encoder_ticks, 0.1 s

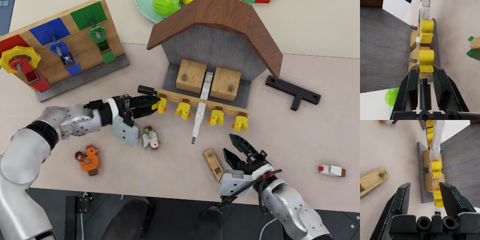R joints 1 -84 19 -22 4 -14 2, 271 -147 90, 70 59 -40, 59 -16 79, 41. L joints -91 51 -121 31 -23 -48 13, 354 22 86, 37 -87 -32, -52 9 -85, 18. Camera 141 -49 820, 24 2 -97, 7 -100 0
2064,1094,2259,1796,2088,1892,2068,41,1016,2627,667,2399,1788,1503,2191,18

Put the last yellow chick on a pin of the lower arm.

2228,1046,2204,1726,2138,1884,1962,42,1023,2615,670,2423,1782,1492,2184,0
